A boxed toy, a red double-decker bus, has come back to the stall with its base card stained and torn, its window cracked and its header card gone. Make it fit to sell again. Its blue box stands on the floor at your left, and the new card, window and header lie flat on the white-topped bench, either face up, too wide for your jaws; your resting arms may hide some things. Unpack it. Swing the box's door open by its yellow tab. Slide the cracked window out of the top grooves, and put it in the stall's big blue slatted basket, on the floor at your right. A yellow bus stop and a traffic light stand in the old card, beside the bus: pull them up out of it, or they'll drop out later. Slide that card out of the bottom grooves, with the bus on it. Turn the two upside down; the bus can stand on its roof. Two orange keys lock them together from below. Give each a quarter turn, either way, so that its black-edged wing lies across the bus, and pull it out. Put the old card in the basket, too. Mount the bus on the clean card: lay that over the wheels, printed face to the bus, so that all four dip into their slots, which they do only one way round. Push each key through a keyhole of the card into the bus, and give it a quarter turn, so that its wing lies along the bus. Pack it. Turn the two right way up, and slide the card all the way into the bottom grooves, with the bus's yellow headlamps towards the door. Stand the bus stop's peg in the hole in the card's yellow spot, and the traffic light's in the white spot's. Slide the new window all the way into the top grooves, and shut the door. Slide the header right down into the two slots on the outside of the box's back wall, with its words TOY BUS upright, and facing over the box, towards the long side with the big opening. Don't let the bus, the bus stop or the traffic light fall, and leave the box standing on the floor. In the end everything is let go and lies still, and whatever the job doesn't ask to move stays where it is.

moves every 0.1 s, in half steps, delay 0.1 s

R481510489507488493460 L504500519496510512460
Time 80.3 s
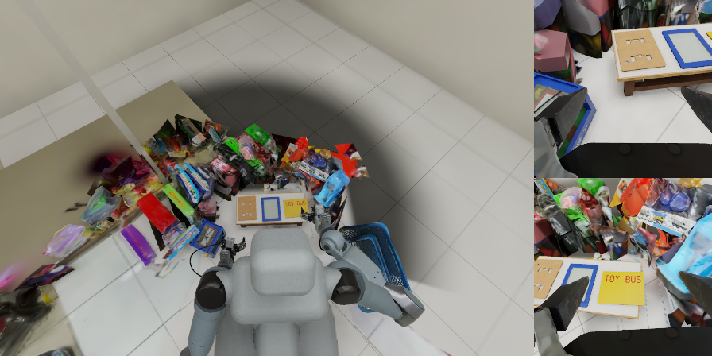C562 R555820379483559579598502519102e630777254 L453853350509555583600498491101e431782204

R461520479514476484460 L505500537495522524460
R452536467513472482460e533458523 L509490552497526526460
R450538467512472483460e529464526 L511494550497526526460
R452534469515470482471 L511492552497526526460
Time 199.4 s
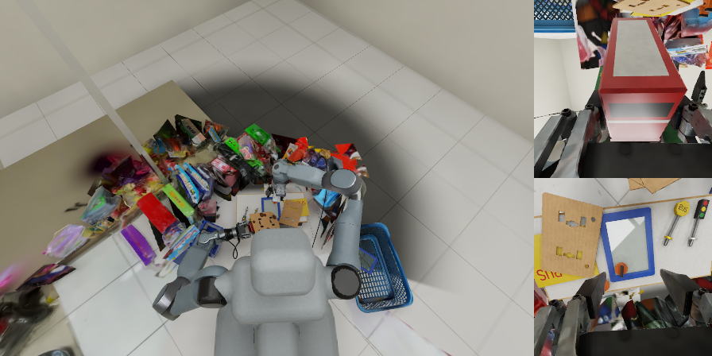C562 R506840395484599494401484500066e583720357 L489844358595509530470499595050e399795258

R487422419497478524500
R483430413499476526500
R487452414497478522500
R488470424498482518500
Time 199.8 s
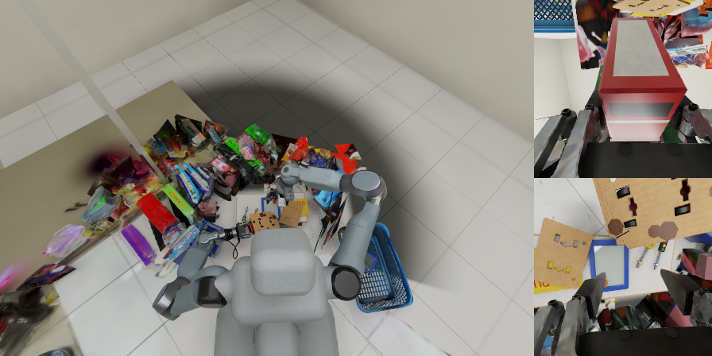C562 R504827379469595489406468486066e597713351 L489844358595509530470499595050e399795258

R493480434498486516500
R496484453498490512500e524486483
R493494463501492510500e513486490
R496504467501494506500
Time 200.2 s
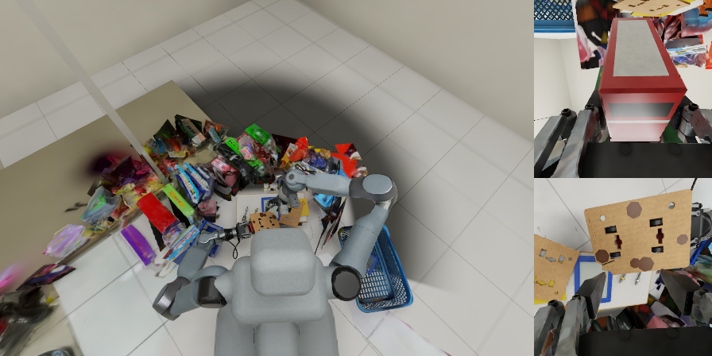C562 R501823369461591486411459479066e603712348 L489844358595509530470499595050e399795258

R498508467499494506500
R498506473499496506500
R497506477497498504500
R496504481499496504500e498494500
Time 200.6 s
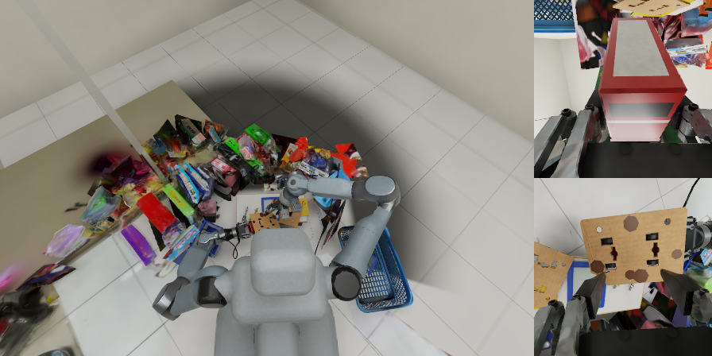C562 R501825364459590485413456477066e605712347 L489844358595509530470499595050e399795258

R496504483e498490500
R500504484500496502500
R498504484
R500504488
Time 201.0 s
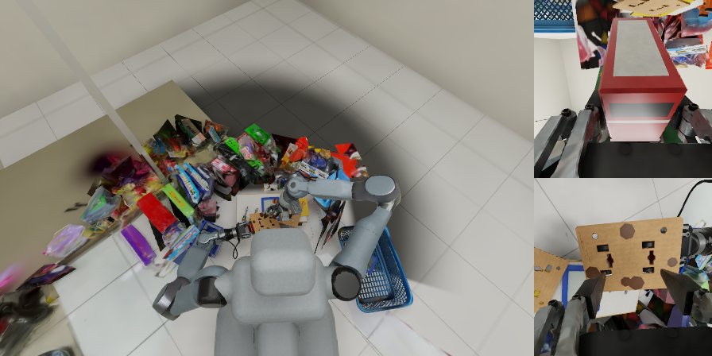C562 R500825362457589484415454474066e605712347 L489844358595509530470499595050e399795258

R501502492
R503502496
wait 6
R498506498
R494512497500498502500
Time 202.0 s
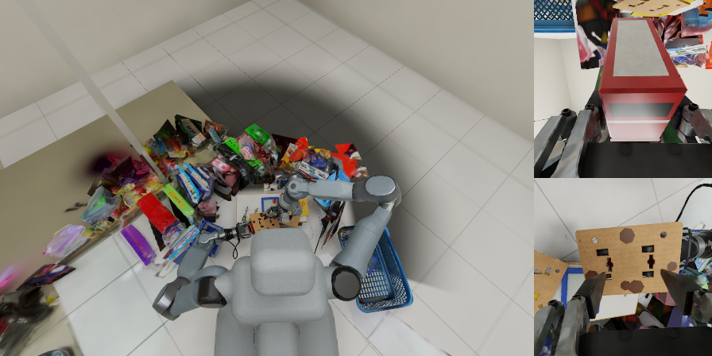C562 R500826361457589484415454474066e605713347 L489844358595509530470499595050e399795258

R494512497
R496512497
R494512499e487492506
R494512499e485490508
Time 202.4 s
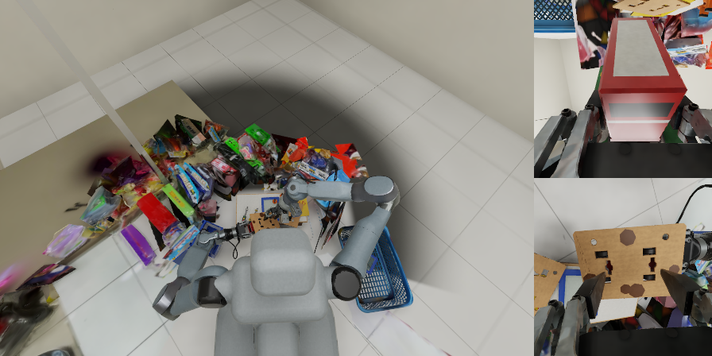C562 R499828359456588483416453474066e605714347 L489844358595509530470499595050e399795258

R498510502
R496512501
R496512499
R496512497
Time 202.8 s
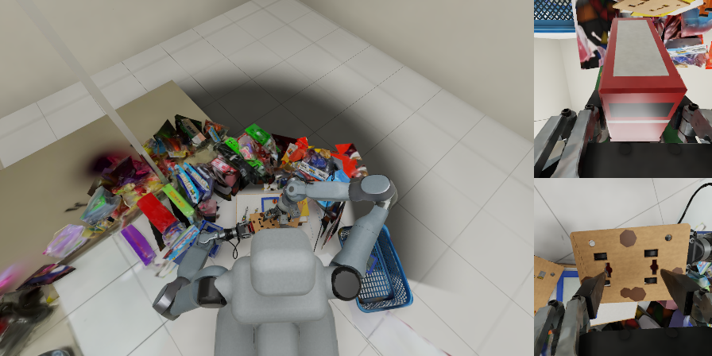C562 R498831359456588483416453474066e602713349 L489844358595509530470499595050e399795258

R494512501502498500500e487494506
R494512499e485492506
R498512502
R496512501
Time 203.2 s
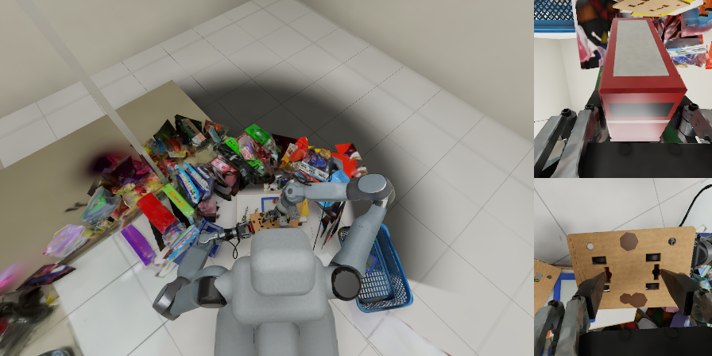C562 R497833359456588483416453472066e600714350 L489844358595509530470499595050e399795258

R494510499
R494512499
R494512501
R494512499e485496506
